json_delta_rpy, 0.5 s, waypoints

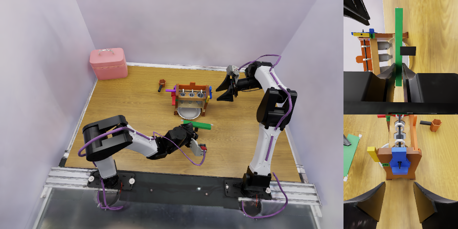R 427 -179 139, -2 94 -34, 100 2 -1, 57. L 255 -45 89, 65 -69 -33, -40 7 -91, 12. Camera -171 36 843, 54 2 -84, 6 -100 2

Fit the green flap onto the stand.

{"right": {"position": {"x": 0.1, "y": 0.0, "z": 0.0}, "rotation": {"roll": 0.0, "pitch": -0.1, "yaw": 0.0}}, "left": {"position": {"x": 27.8, "y": 20.4, "z": 24.6}, "rotation": {"roll": -4.0, "pitch": -22.5, "yaw": 6.5}, "grip": 0.00}}
